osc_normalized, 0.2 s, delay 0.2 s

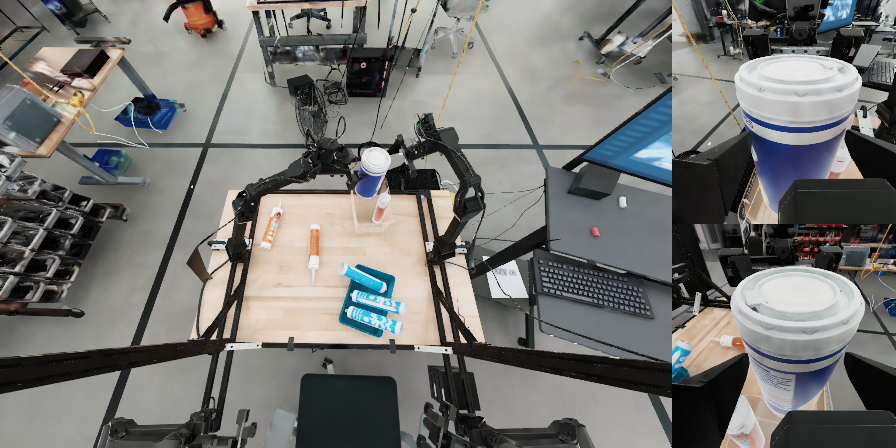R 295 -193 337, -17 92 -35, 98 18 1, 76. L 271 -93 338, 28 -90 -34, -95 -30 0, 76. Camera -296 -1 1031, 42 1 -91, 1 -100 -1

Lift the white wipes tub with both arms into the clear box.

[0.005, -0.009, -0.236, 0.000, 0.000, 0.000, -0.79, -0.001, -0.010, -0.234, 0.000, 0.000, 0.000, -0.82]
